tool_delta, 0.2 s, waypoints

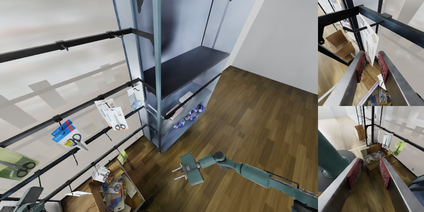R 97 763 140, -85 48 -23, -26 0 96, 30. L -654 681 -13, -80 60 0, 1 1 100, 21. Base. Camera 1383, 0 73 68, 100 0 0

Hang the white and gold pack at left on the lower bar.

R500500500500500500499 L502502506501499500501
